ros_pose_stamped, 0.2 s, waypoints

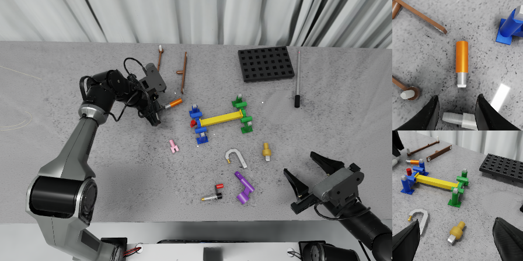R 208 -194 161, 80 46 -38, 53 -84 10, 68. L 423 174 53, 30 -41 -86, -86 -50 -5, 35. Camera 61 52 740, 37 0 -93, 2 -100 0
right_pose: {position: {x: 0.2078, y: -0.1941, z: 0.1606}, orientation: {x: -0.789, y: -0.257, z: -0.546, w: 0.115}}
right_gripper: {position: 0.0681}
left_pose: {position: {x: 0.4229, y: 0.1738, z: 0.0528}, orientation: {x: 0.833, y: -0.486, z: 0.242, w: 0.108}}
left_gripper: {position: 0.0345}

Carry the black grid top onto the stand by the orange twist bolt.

right_pose: {position: {x: 0.2078, y: -0.1942, z: 0.1604}, orientation: {x: -0.790, y: -0.257, z: -0.545, w: 0.115}}
right_gripper: {position: 0.0688}
left_pose: {position: {x: 0.4238, y: 0.1643, z: 0.0354}, orientation: {x: 0.833, y: -0.489, z: 0.242, w: 0.099}}
left_gripper: {position: 0.0234}
